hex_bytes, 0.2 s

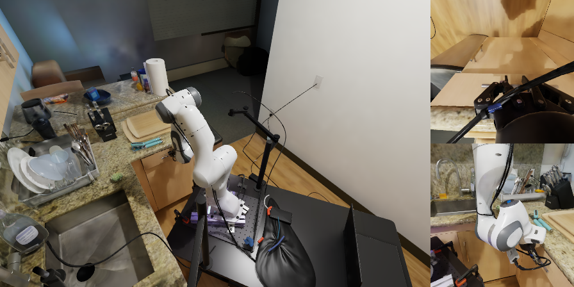R -289 1072 1066, -23 91 35, -84 0 -54, 43. Camera 1134, 0 67 74, 100 0 0

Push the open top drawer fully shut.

78680383D800800800824
